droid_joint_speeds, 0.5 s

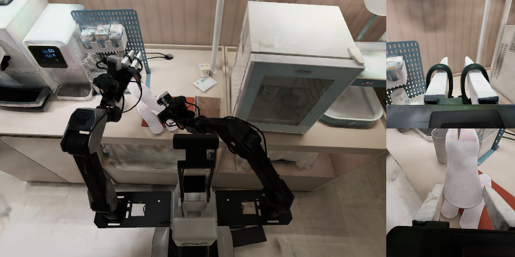R joints 53 133 -92 -19 -9 0, 396 151 188, 65 65 -40, 70 -71 -1, 60. L joints -7 106 -58 -68 -15 -5, 489 222 397, 89 -38 25, -40 -92 1, 28. Camera -184 12 966, 51 -1 -86, -2 -100 1

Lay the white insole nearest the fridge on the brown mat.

[-0.01, -0.07, 0.17, -0.10, 0.02, -0.01, 0.54, 0.00, 0.00, 0.00, 0.00, 0.00, 0.00, 0.45]
